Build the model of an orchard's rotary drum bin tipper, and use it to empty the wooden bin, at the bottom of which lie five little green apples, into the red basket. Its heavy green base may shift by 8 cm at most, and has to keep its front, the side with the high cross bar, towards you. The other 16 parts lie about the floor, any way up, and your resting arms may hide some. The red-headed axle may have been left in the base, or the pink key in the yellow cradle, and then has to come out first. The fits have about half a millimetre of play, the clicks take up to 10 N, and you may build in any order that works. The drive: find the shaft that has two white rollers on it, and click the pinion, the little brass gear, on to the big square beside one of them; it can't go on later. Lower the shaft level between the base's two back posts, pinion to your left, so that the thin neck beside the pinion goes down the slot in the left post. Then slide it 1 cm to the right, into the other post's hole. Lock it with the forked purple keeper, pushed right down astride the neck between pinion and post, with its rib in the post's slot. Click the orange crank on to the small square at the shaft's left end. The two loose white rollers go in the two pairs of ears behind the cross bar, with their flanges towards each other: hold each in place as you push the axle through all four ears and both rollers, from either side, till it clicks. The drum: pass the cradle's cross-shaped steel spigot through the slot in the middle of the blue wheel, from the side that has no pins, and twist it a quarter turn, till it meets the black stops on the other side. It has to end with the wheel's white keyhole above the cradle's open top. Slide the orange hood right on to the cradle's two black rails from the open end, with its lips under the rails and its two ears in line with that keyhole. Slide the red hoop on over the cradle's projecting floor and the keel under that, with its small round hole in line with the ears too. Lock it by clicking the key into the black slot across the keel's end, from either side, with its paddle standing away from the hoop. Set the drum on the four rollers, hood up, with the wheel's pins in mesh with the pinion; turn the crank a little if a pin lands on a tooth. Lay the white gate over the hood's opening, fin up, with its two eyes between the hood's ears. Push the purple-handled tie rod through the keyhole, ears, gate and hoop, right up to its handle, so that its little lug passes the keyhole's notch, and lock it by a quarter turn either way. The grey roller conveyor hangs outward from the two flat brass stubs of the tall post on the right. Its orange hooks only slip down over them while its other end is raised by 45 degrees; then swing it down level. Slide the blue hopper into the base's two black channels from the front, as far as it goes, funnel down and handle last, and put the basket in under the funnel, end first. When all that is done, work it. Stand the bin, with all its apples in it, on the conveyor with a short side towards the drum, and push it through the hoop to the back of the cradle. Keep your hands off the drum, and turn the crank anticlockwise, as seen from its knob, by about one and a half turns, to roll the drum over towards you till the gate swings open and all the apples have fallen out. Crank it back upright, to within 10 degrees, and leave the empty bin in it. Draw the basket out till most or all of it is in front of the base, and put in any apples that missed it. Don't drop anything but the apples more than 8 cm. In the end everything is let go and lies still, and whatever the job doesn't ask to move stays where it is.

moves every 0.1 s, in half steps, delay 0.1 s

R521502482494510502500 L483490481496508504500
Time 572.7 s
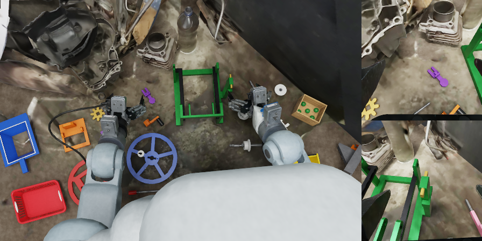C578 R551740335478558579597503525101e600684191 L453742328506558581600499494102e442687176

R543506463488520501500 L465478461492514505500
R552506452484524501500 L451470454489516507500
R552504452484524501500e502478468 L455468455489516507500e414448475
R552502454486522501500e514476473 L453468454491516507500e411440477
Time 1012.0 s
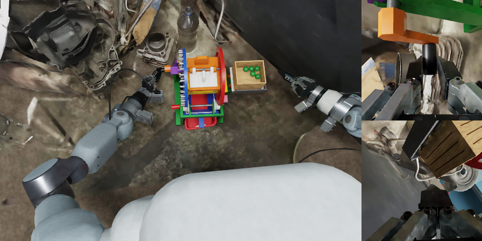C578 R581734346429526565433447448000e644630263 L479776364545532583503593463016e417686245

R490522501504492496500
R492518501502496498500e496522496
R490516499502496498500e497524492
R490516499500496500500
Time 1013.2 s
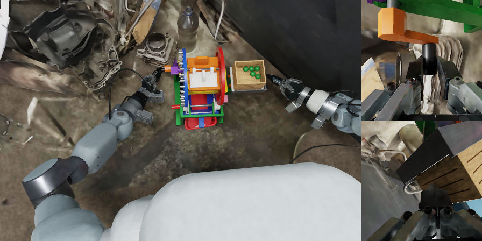C578 R573742346422524558438452438000e640641265 L479776364545532583503593463016e417686245

R504502500
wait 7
R494500498
R488500497498502500500
R488500497
R486498497
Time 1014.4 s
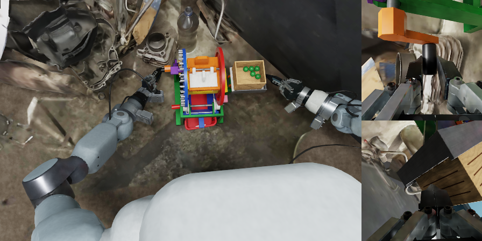C578 R573742346423525559437452439000e640641265 L479776364545532583503593463016e417686245

R486498499e503508486
R488496499e503510482
R490498499
R488500499
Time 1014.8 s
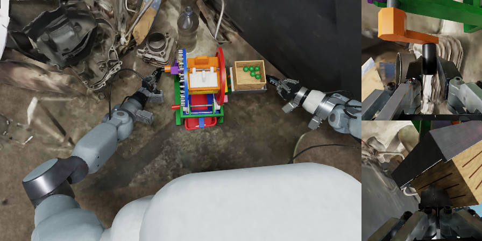C578 R571742346423525559438452438000e641642263 L479776364545532583503593463016e417686245

R486498497
R484498499
R482498499e501510488
R486498499e501512486
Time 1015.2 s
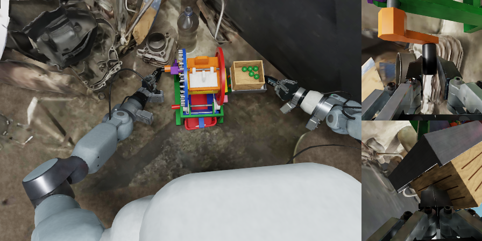C578 R568742345423525559437452439000e641642263 L479776364545532583503593463016e417686245

R488498499
R488500499
R488498497
R486498499
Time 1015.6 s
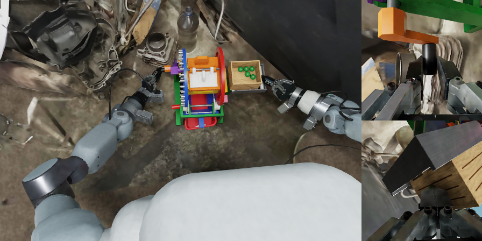C578 R566742345423525559437452439000e641643261 L479776364545532583503593463016e417686245

R484498499e501510488
R484498499e501512486
R486498499
R486500499
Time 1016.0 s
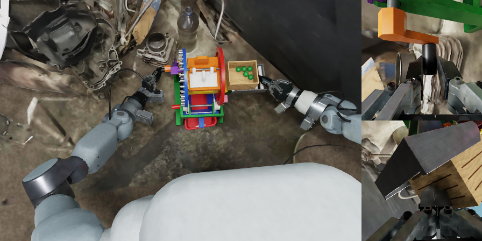C578 R564742345423525559437452439000e641644260 L479776364545532583503593463016e417686245

R488498497
R484498497
R484498499
R484498499e499512488
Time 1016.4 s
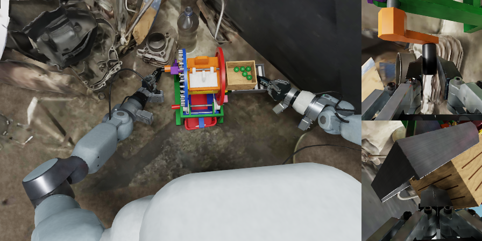C578 R562742345423525559437452439000e641645260 L479776364545532583503593463016e417686245

R484498499e499514486
R484498499
R486498499
R484498497
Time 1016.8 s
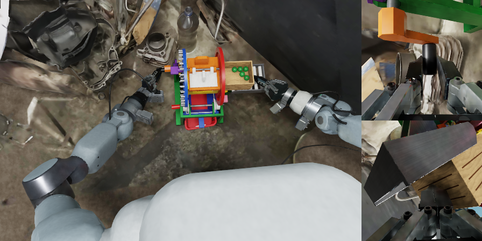C578 R560742345423525559437452439000e641646258 L479776364545532583503593463016e417686245

R484500499
R484500499
R484498497e499512488
R484498499e499512486
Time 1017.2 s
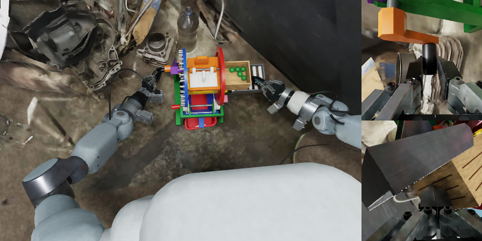C578 R557742345423525559437452439000e641647258 L479776364545532583503593463016e417686245

R488498499
R486498499
R484500497
R484498497
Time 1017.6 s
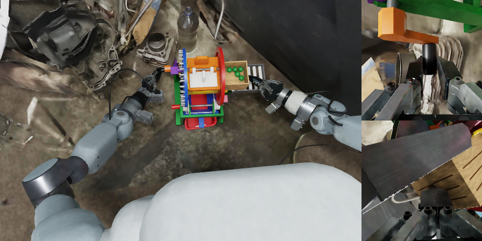C578 R555742345423525559437452439000e641648257 L479776364545532583503593463016e417686245

R484498497
R482500497e497512490
R484498497e497514488
R486498499
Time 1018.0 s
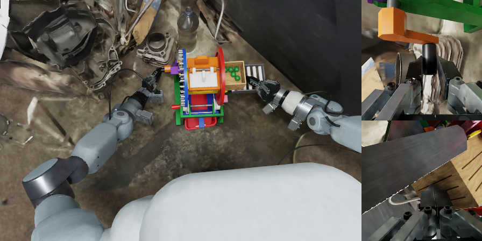C578 R553742345423525559437452439000e640649256 L479776364545532583503593463016e417686245

R484498499
R484500497
R484498497
R484500497
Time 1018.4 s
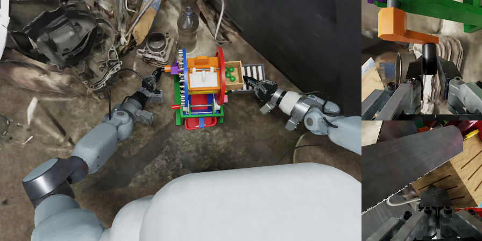C578 R551742345423525559437452439000e640650255 L479776364545532583503593463016e417686245

R484498497
R484498497e497512490
R482498499e497514488
R486498499
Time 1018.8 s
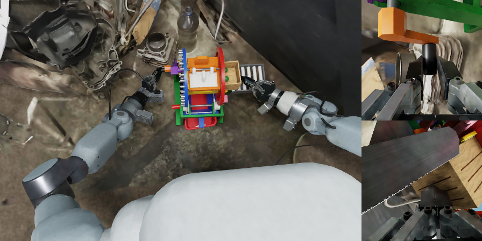C578 R549742345423525559437452439000e640651255 L479776364545532583503593463016e417686245

R484498497
R484500497
R484498497
R484498497
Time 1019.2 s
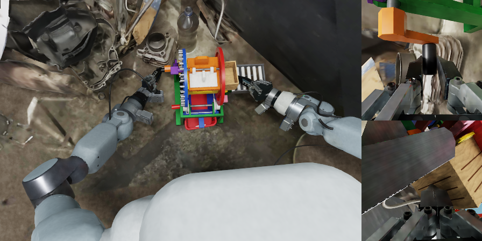C578 R546742345423525559437452439000e639652254 L479776364545532583503593463016e417686245

R484500497
R484500497
R484498497e497514490
R482498499e497514490
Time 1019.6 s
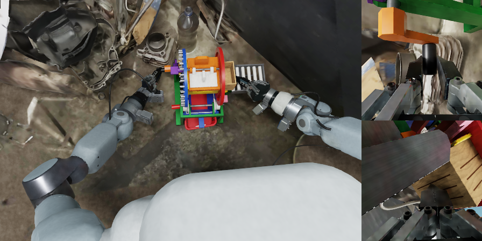C578 R545742344423525559437452439000e639653254 L479776364545532583503593463016e417686245

R484498499
R484498497
R484498497
R484498497
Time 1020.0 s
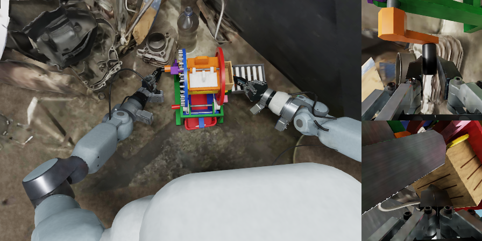C578 R542742345423525559437452439000e638655253 L479776364545532583503593463016e417686245

R484498497
R482498497
R484498497
R482498497e495514492
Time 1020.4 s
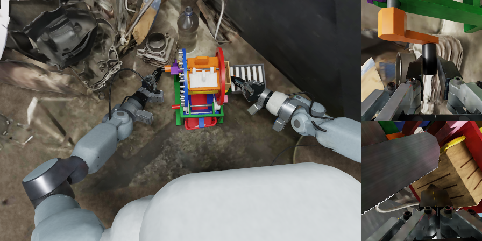C578 R540742344423525559437452439000e638656253 L479776364545532583503593463016e417686245

R482498499e495514492
R484498497
R486498497
R484498497
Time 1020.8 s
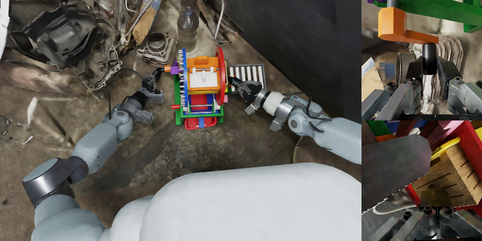C578 R538742344423525559437452439000e637657252 L479776364545532583503593463016e417686245

R484498497
R482498497
R482500497
R484498497
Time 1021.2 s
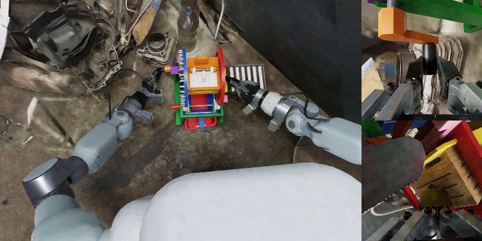C578 R536742344423525559437452439000e637658252 L479776364545532583503593463016e417686245

R484498497
R482498499e494512494
R482496499e494512494
R486496499
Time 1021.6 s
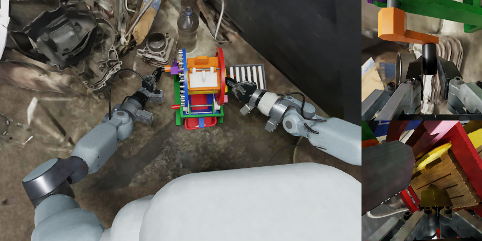C578 R533742344423525559437452439000e636659252 L479776364545532583503593463016e417686245

R484498497
R484498497
R486498497
R490500497
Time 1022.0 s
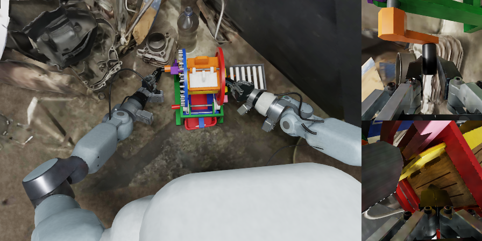C578 R531742344423525559437452439000e635660252 L479776364545532583503593463016e417686245

R490498497
R490498497
R488498497
R488498497
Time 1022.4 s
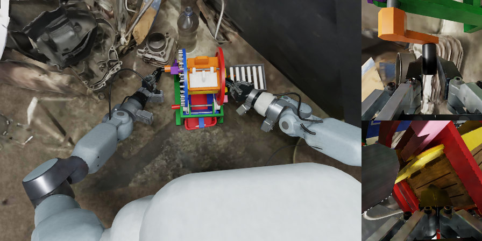C578 R530742344423525559437452439000e635661252 L479776364545532583503593463016e417686245

R490498497
R494498498
R494498498
R494498498
R494498498
R494498498
R494498500
R494498500
R496498500
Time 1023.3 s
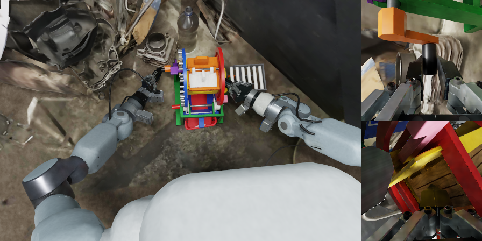C578 R529742344423525559437452439000e635661252 L479776364545532583503593463016e417686245

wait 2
R520498500
R542498499
R556486496
R559474492
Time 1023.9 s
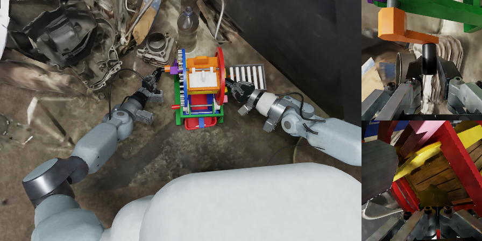C578 R533740343422525558439451438000e636659252 L479776364545532583503593463016e417686245

R550472496
R542480503
R539488509
R526496506
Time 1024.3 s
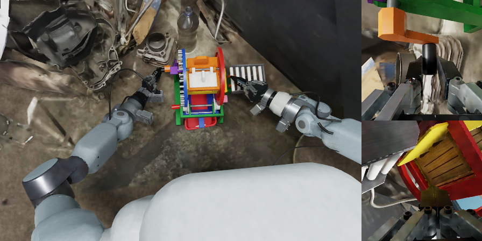C578 R542735342422525558438451438000e641652249 L479776364545532583503593463016e417686245

R523500508500502500535
R525500508500502500535
R529500508500502498527
R527500508500502498509
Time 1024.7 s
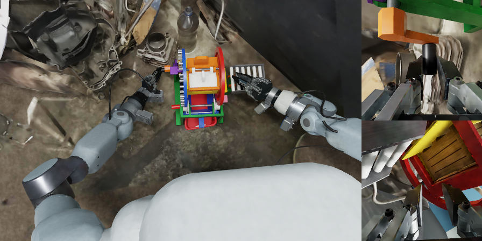C578 R545734343422524558439451438029e642651249 L479776364545532583503593463016e417686245

R525500508
R525500508
R525500510
R521502508
